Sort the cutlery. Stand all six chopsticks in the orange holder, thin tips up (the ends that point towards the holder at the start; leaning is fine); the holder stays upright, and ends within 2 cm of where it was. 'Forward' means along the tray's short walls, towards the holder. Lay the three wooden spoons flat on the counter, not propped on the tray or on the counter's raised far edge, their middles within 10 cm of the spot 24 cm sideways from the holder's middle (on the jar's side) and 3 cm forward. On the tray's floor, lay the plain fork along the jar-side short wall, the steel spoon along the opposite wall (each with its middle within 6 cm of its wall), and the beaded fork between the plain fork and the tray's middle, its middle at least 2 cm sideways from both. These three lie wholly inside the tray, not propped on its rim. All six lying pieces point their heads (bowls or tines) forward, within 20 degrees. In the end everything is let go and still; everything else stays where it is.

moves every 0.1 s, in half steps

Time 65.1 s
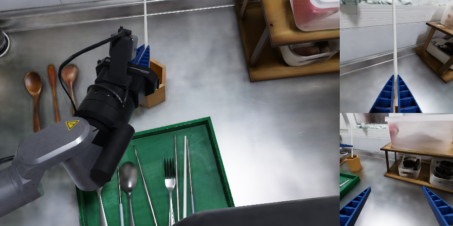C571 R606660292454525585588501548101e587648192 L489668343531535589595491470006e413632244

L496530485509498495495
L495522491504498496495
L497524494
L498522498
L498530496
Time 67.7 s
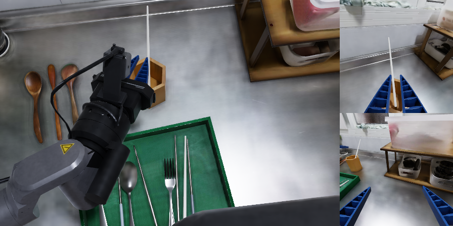C571 R606660292454525585588501548101e587648192 L487667336531531590595490471016e411634237

L496480496
L496492500
L498498502
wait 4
L500502500e500498502
L508508499494500497500e503498508
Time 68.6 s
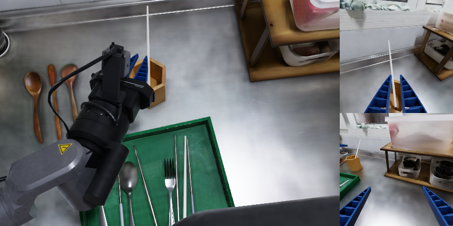C571 R606660292454525585588501548101e587648192 L487665336531532590595489471016e410633238

L519518496487498493500e508500515
L531524493481498488500e515500524
L543532489475498485500e519500530
L552536484471498485500e524498537
L561540475467498486500e529496543
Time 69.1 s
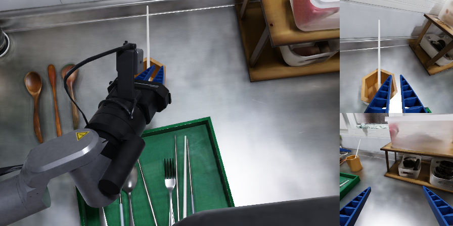C571 R606660292454525585588501548101e587648192 L497674333533547582594473478016e415632245

L564546467465500488500e533494546
L569548455461500490500e537490548
L569552443456500493500e541488551
L570548433458502497500e544484553
L561548424457502503500e547480551
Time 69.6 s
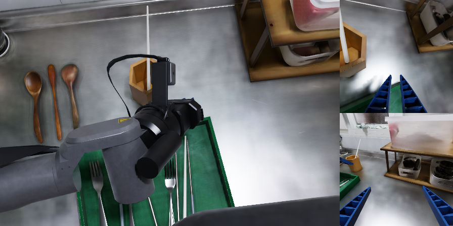C571 R606660292454525585588501548101e587648192 L513688318536573558592461492016e425629257

L552544415457502507500e549476550
L538540408457502511500e549474548
L526534406460504518500e550472544
L514528407464504520500e550470540
L502522412465502522500e546470535
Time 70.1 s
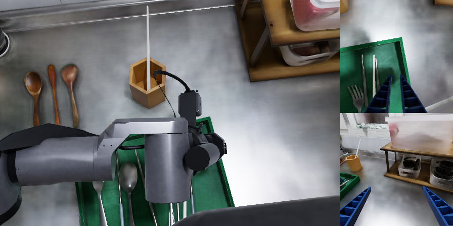C571 R606660292454525585588501548101e587648192 L520697295527592528596471503016e436623268

L489516416469502525500e545470529
L484510426475502523500e542472525
L479506435479502524500e538474520
L478502445481502522500e534476518
L481498458486502517500e527480513
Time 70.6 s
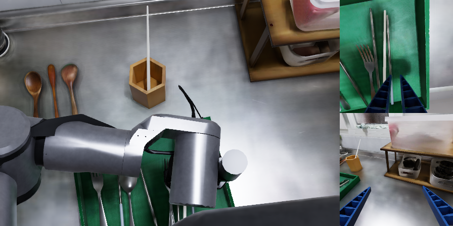C571 R606660292454525585588501548101e587648192 L515699275505600503600495507016e447616274

L483498472491502513500e517486508
L490500485495500508500e511492505
L497502494e506498503
L498502498
hold
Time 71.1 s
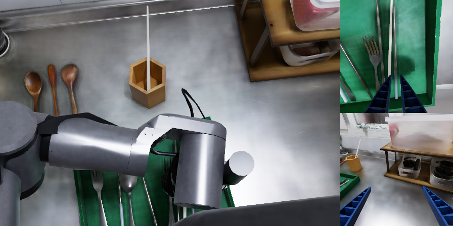C571 R606660292454525585588501548101e587648192 L513699272500600500600500507016e449615275

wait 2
L500512498
L502524496
L500522496
L500522496
L500528500
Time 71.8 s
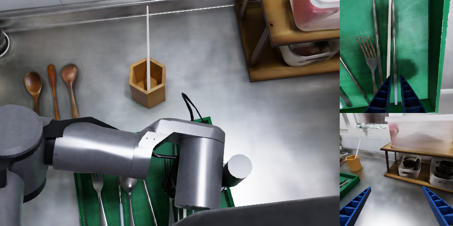C571 R606660292454525585588501548101e587648192 L514704272500600500600500507016e450617274

L500532498
L500524498
L500514498
L500510498
L500506498500500500484
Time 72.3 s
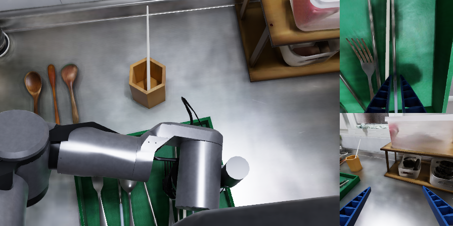C571 R606660292454525585588501548101e587648192 L514708272500600500600500507011e450619274

L500502498500500500484
hold
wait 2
L500490500
L500478502
L499470506
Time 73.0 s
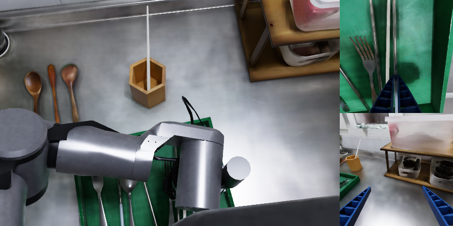C571 R606660292454525585588501548101e587648192 L514706271500600500600500506005e450618274

L499468508
L499470508
L499470508
L497470506
L499468508
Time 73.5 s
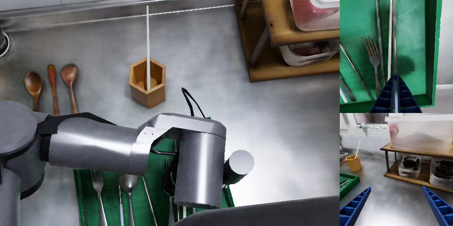C571 R606660292454525585588501548101e587648192 L513699272500600500600500507005e449614275

L499478506
L500490504
hold
hold
L498498504
hold
